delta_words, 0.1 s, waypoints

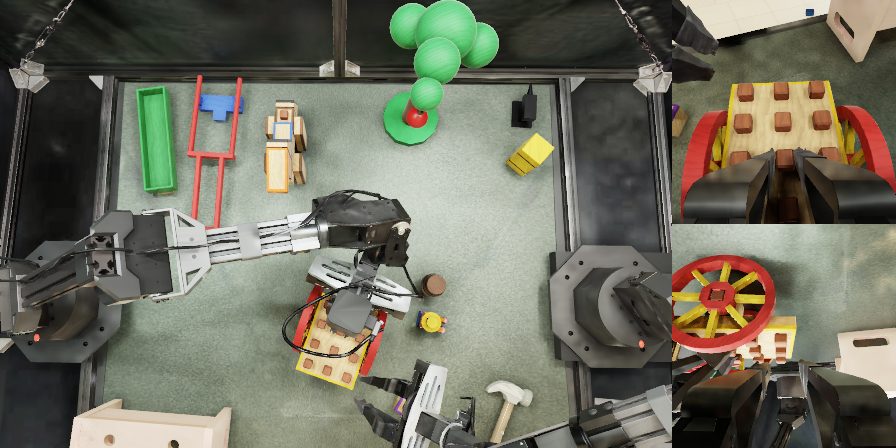R 37 726 -141, -67 70 23, -32 1 -95, 23. L 6 758 -55, -30 63 -71, -93 -1 38, 11. Camera 861, 0 99 15, 100 0 0

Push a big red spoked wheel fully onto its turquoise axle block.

R down 2 away 2 tipaway 0 close 1 L tipaway 0 close 11
